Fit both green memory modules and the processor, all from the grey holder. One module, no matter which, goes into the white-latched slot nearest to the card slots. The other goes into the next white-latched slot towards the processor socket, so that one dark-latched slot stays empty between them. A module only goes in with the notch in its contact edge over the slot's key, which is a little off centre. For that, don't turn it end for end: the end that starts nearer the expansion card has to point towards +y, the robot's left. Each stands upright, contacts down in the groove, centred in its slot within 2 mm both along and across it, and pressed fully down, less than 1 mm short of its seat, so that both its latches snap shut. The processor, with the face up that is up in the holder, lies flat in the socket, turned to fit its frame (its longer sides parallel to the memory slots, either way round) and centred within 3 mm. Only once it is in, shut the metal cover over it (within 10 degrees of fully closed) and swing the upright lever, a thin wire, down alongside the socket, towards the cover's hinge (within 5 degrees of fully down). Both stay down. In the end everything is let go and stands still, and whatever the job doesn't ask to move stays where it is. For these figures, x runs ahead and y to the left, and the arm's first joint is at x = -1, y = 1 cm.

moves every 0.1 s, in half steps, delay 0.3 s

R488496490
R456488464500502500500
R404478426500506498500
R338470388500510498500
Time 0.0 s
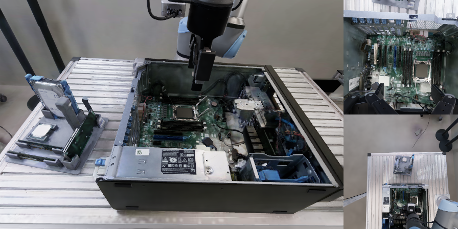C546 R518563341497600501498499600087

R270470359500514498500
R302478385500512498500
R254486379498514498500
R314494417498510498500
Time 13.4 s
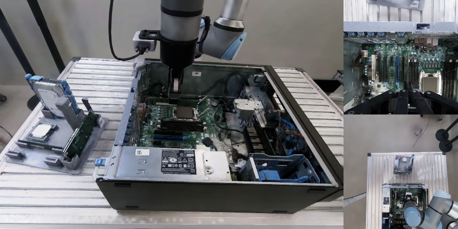C546 R508582338500600500501500600002

R518542510
R510522506
R504510504
R502506502
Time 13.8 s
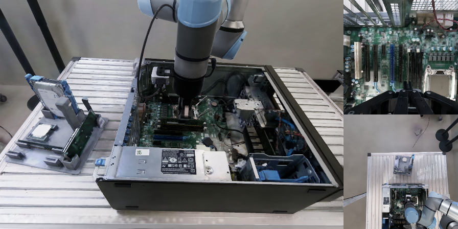C546 R515600340500600500501500600002

R502504502
hold
hold
R502506502
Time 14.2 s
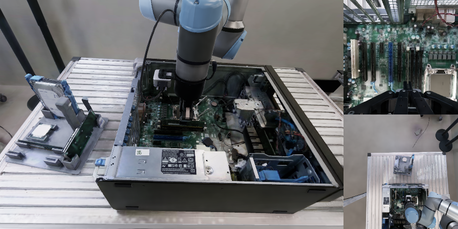C546 R516601341500600500501500600002

R502508502
R502510502
R500510502
R500510502
R500510500
R500510500
R500510500
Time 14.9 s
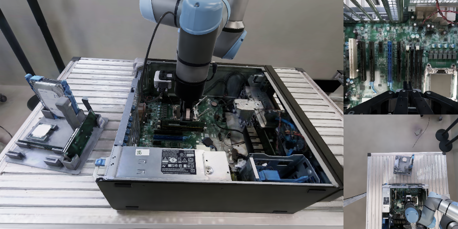C546 R516603341500600500502500600002

R500508500
R500508500
R500508500
R500508500
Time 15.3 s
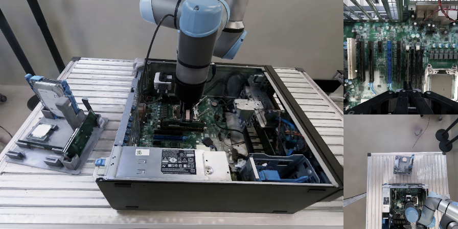C546 R516604341500600500502500600002

R498508500
R498508500
R500508500
R500510500
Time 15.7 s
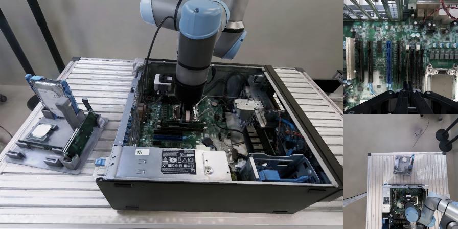C546 R516605341500600500502500600002

R500508500
R500510500
R500508500
R500506500
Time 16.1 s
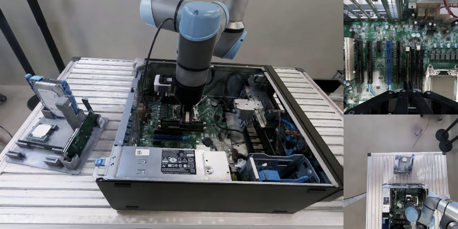C546 R516605341500600500502500600002

R500504500
hold
hold
R500504500
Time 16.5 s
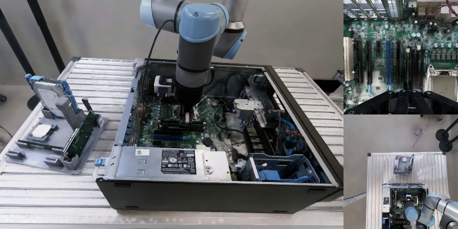C546 R516606341500600500501500600002

R500504500
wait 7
R500502500500500500522
R500498500500500500522
R500498500500500500522
R500496500502500500522
R500486500502500500514
R498474500
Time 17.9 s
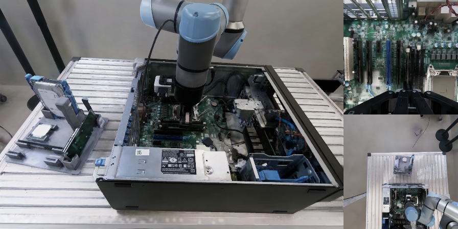C546 R516606341500600500501500600006

R498476498
R498480498
R498486498
R498492500
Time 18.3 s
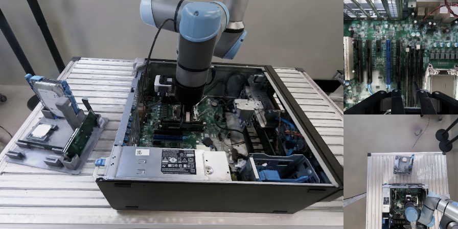C546 R516605341501600501501499600024

R498494500
R498496500
hold
hold
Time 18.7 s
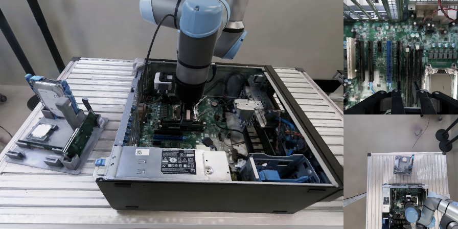C546 R516603341501600501501499600024

hold
R488484494
R464444486498506500500
R432390482498512500500
R404334484500518500500
R390296496500522500500
R394286510500524500500
R416316518500520500500
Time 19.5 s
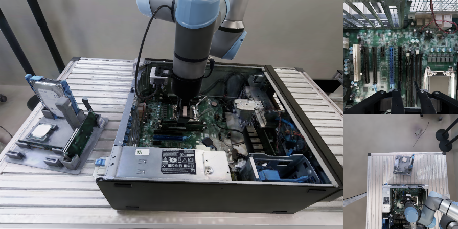C546 R513597340500600500504500600024

R444370518500514500500
R468422514500508500500
R484458508
R492480504
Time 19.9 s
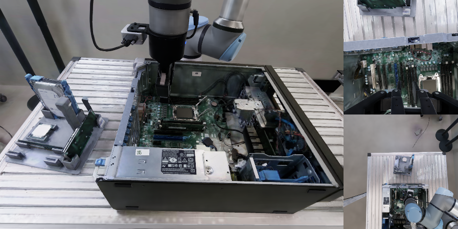C546 R500574340500600500513500599024

R496492502
R498496502
hold
hold
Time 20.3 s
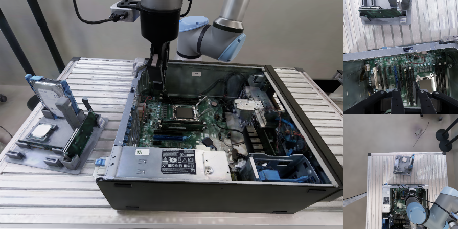C546 R497566341500600500515500599024

hold
R484496490
R444488468
R382478436
R310474409
R240476391
R280484413
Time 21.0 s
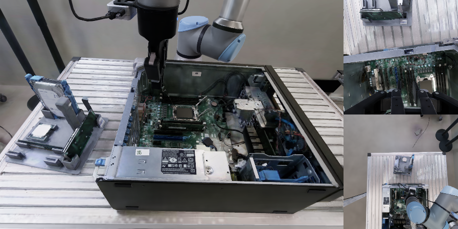C546 R495565340500600500515500599024

R242496417
R220510429
R274512449
R262524459
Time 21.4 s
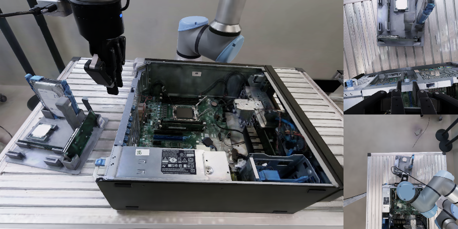C546 R470562328500600500515500599024

R280530473
R314530483
R366524490
R418518496
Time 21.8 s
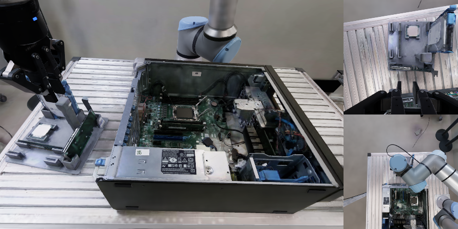C546 R440563321500600500515500599024

R456512498
R478508500
R490506500
R496504500
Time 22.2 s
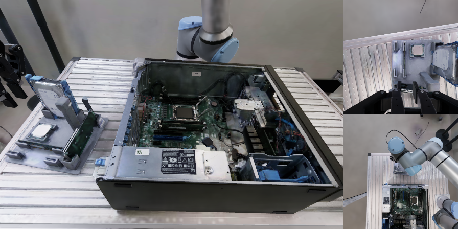C546 R422566319500600500515500599024

hold
hold
hold
hold
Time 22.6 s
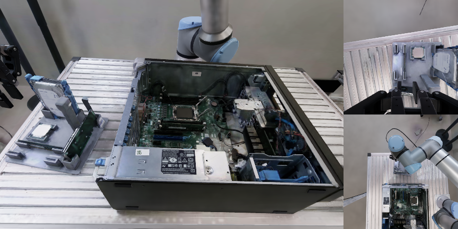C546 R420566319500600500515500599024

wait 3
R494522498
R480578496
R466648496
R458710502
R462736508
R472710512
R484652512
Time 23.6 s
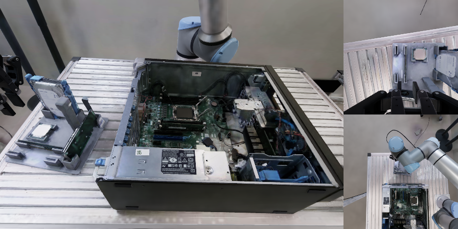C546 R418574319500600500515500599024

R492594510
R498550506
R500524504
R500510502
